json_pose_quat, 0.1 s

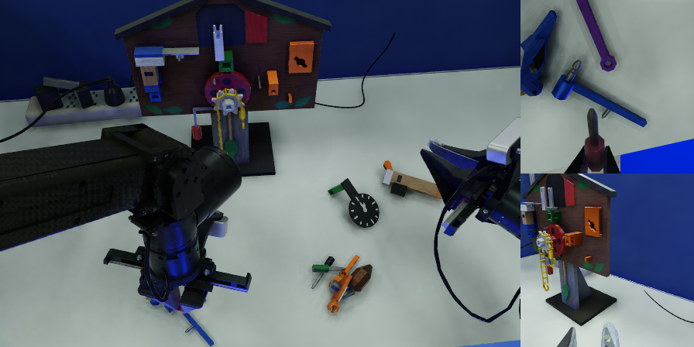R 368 -239 187, 77 63 9, 63 -77 0, 16. L 249 96 63, -5 3 -100, -32 -95 -1, 10. Camera -43 22 618, 68 -6 -73, -9 -100 0
{"right": {"position": [0.368, -0.239, 0.187], "rotation": [0.247, -0.636, -0.229, -0.695], "gripper": 0.016}, "left": {"position": [0.249, 0.096, 0.063], "rotation": [0.010, -0.986, 0.162, 0.025], "gripper": 0.010}}

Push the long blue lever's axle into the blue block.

{"right": {"rotation": [0.247, -0.635, -0.229, -0.695], "gripper": 0.015}, "left": {"position": [0.244, 0.063, 0.067], "rotation": [0.013, -0.987, 0.155, 0.031], "gripper": 0.000}}
